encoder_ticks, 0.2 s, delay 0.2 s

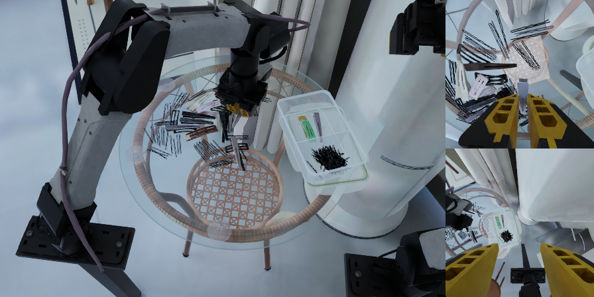R joints 16 78 99 -85 9 13, 275 -255 309, 46 -2 -89, 2 -100 3, 60. L joints -41 129 106 -66 0 -21, 332 23 44, 2 -1 -100, -35 -94 0, 9. Camera -199 1 695, 54 7 -84, 12 -99 0
2234,2940,3176,1081,2148,2199,60,1583,3520,3255,1297,2050,1814,9

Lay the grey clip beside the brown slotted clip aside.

2234,2940,3176,1081,2148,2199,60,1582,3537,3214,1329,2050,1809,5
